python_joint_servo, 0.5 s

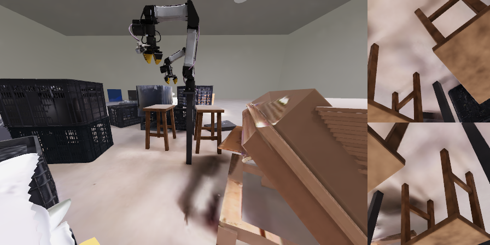R joints -1 97 72 -77 -9 38, 249 -289 637, -21 15 -97, -65 -76 2, 90. L joints 5 83 80 -84 13 -46, 249 294 732, 7 -23 -97, 77 -60 20, 90. Camera -48 1111 545, 11 -96 -26, -99 -11 0
right.servo_j([-0.018, 1.696, 1.260, -1.351, -0.150, 0.667])
right.gripper.move(0.090)
left.servo_j([0.096, 1.453, 1.403, -1.473, 0.233, -0.810])
left.gripper.move(0.090)

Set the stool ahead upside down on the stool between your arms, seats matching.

right.servo_j([0.060, 2.128, 1.158, -0.905, -0.181, 1.288])
right.gripper.move(0.085)
left.servo_j([0.017, 1.911, 1.341, -1.076, 0.468, -1.340])
left.gripper.move(0.085)
